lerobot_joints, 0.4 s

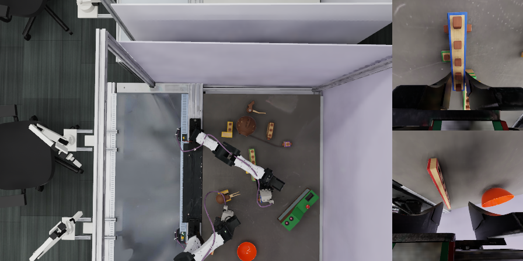R joints 34 74 45 -63 15 -42, 170 -274 70, 10 -22 -97, 97 -21 15, 68. L joints -31 127 106 -52 23 50, 396 25 57, 3 -49 -87, -99 -10 2, 31. Camera 56 289 2009, -3 2 -100, 100 1 -3
{"right_j1.pos": 33.6, "right_j2.pos": 74.4, "right_j3.pos": 45.4, "right_j4.pos": -62.7, "right_j5.pos": 15.1, "right_j6.pos": -42.5, "right_grip.pos": 77, "left_j1.pos": -30.9, "left_j2.pos": 126.5, "left_j3.pos": 105.9, "left_j4.pos": -51.5, "left_j5.pos": 23.4, "left_j6.pos": 49.8, "left_grip.pos": 35}

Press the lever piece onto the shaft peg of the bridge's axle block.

{"right_j1.pos": 31.4, "right_j2.pos": 74.4, "right_j3.pos": 42.7, "right_j4.pos": -66.5, "right_j5.pos": 11.8, "right_j6.pos": -45.1, "right_grip.pos": 76, "left_j1.pos": -30.9, "left_j2.pos": 126.6, "left_j3.pos": 105.9, "left_j4.pos": -52.0, "left_j5.pos": 23.1, "left_j6.pos": 49.2, "left_grip.pos": 0}
